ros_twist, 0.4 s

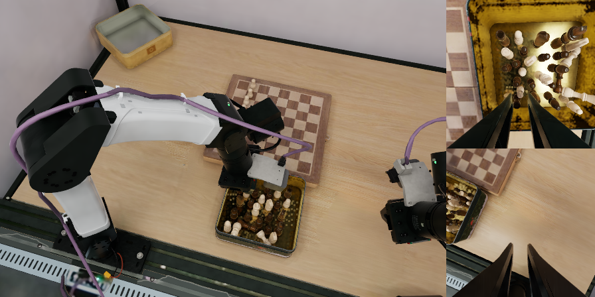R 175 -242 134, 37 17 -91, 42 -91 0, 20. L 200 36 56, 0 -26 -96, -100 0 0, 20. Camera -119 6 725, 51 14 -85, 27 -96 0

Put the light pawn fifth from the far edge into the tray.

right_twist: {linear: {x: 0.000, y: 0.000, z: 0.000}, angular: {x: 0.00, y: 0.00, z: 0.00}}
right_gripper: {position: 0.019}
left_twist: {linear: {x: 0.000, y: 0.001, z: 0.053}, angular: {x: 0.00, y: 0.01, z: 0.00}}
left_gripper: {position: 0.025}
